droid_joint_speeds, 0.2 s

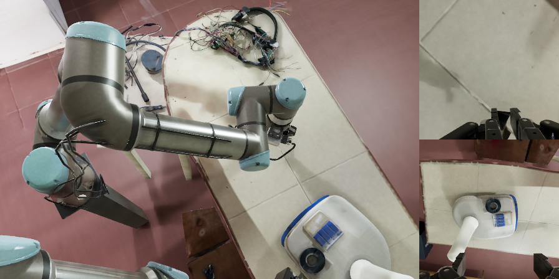R joints 44 -128 111 -95 -70 -42, 372 -333 434, 49 -2 -87, 0 100 -2, 87. L joints 59 -58 90 -122 -90 -68, 632 46 61, 0 0 -100, -60 80 0, 20. Camera 250 -163 1149, 18 27 -95, 83 -55 0

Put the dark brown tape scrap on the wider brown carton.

[0.00, 0.00, 0.00, 0.00, 0.00, 0.00, 0.00, -0.16, -0.11, 0.23, -0.23, -0.03, -0.16, 1.00]
